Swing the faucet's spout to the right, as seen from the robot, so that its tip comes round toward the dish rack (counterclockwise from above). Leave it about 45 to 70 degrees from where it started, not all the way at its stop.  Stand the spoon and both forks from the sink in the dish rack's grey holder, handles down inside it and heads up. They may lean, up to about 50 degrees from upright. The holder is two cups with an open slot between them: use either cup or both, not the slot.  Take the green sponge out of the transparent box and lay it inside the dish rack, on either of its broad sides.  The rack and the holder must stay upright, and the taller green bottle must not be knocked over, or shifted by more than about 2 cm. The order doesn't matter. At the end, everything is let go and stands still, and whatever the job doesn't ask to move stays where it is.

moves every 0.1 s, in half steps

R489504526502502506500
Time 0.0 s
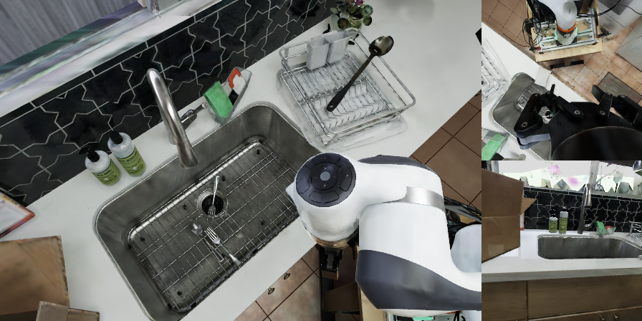C564 R549669283532595498476507403088e644603265

R478506551502504512500
R462512592505506522500
R453518624505508530500
R445524652506508534500
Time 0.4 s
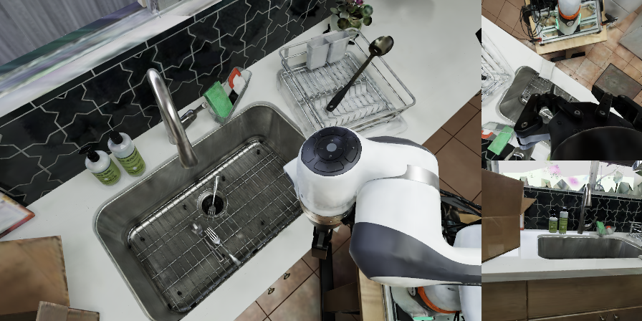C564 R544669292524597499472506404088e644603266

R443526665508510537500
R439528671510510539500
R437528671510510539500
R436528669510510539500
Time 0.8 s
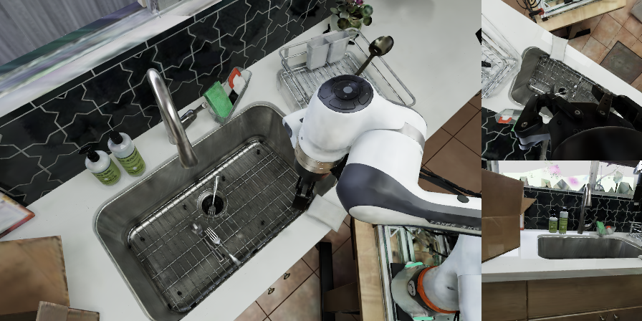C564 R533673320501600502463502407088e642603269

R434528670510508539500
R434528668509508541500
R431526665507510542500
R429526665507510542500
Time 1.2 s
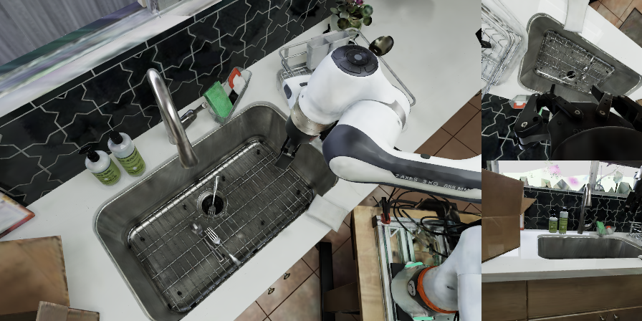C564 R525676343483598507458500409088e637603272

R427524666507510542500
R424522671508510539500
R423520673508510539500
R420518678510510539500
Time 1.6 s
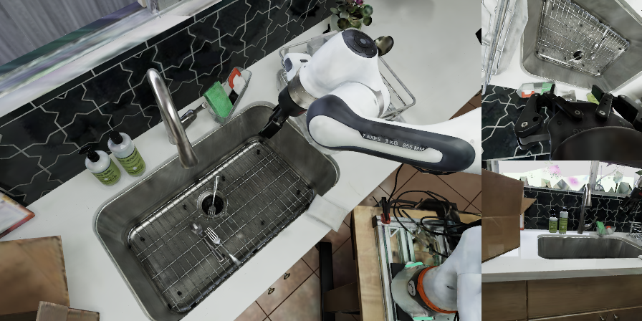C564 R514680369460591512453491412088e625605279

R418520683512510538500
R415524682511510536500
R410530680513510534500
R405540662511508528500
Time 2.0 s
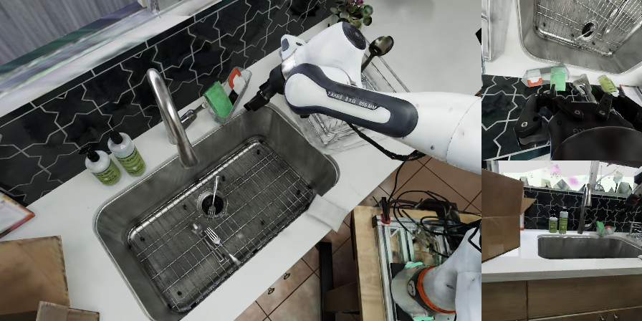C564 R504684393445581518449485415088e609610287

R399550645511506522500
R394560615509502514500
R392564595507500508500
R406554574506500506500
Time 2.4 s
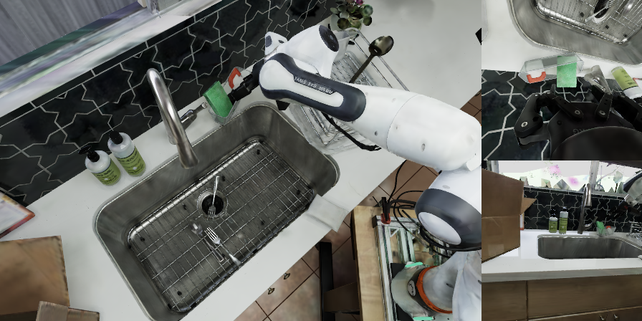C564 R492693408441578521448484416088e595621297

R423540560506498505500
R449520544504498505500
R468502531502500506500
R481492521502500506500
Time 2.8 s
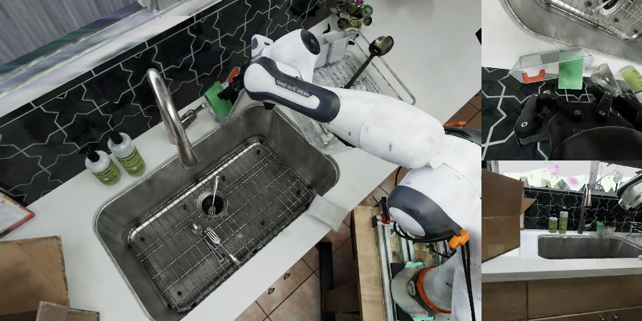C564 R485699413441577523449485415088e588628302

R489488512500500506500
R492490507
R493492504
R495496504
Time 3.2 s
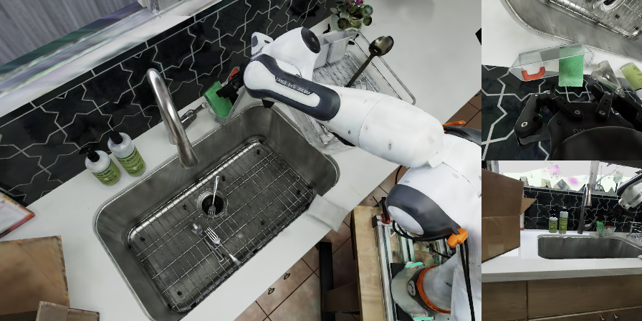C564 R484697414439576523449484416088e588629303

R496498501
hold
hold
hold
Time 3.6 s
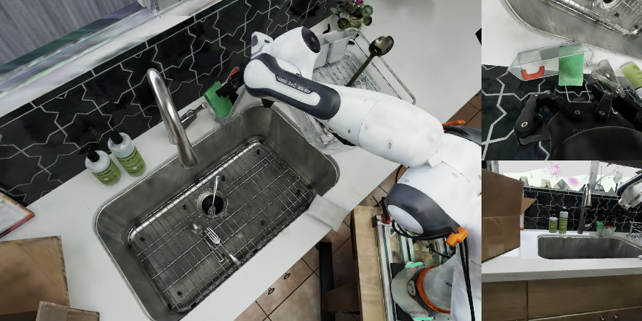C564 R484697414438576523449484416088e588629303

hold
R489514506
R476526512
R464542518
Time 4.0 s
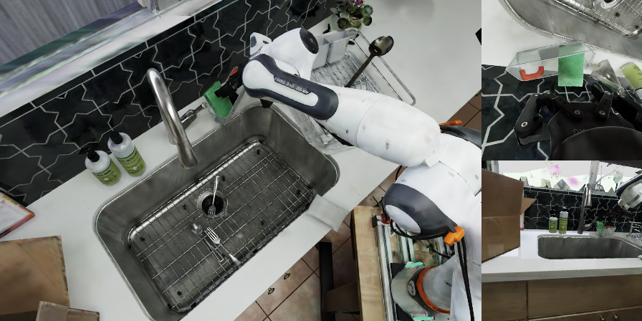C564 R482699415438576522449484415088e587631304

R454552521
R457550522
R460542521
R466532519
